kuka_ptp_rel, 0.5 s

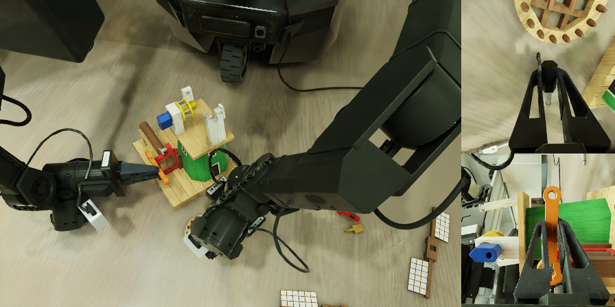R joints 14 130 -110 42 70 -42, 228 -63 104, -32 95 0, -1 -1 -100, 10. L joints -34 113 -77 -7 20 15, 254 95 49, -17 -17 -97, -48 -84 23, 13. Camera 516 163 642, -56 -14 -82, -25 97 0

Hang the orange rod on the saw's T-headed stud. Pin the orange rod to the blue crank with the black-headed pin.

R: PTP_REL {A1 0.54, A2 -0.47, A3 2.46, A4 -3.28, A5 -0.26, A6 1.36}
R: GRIP(0.0)
L: PTP_REL {A1 -0.90, A2 0.32, A3 -0.84, A4 0.75, A5 0.51, A6 6.13}
L: GRIP(0.0)
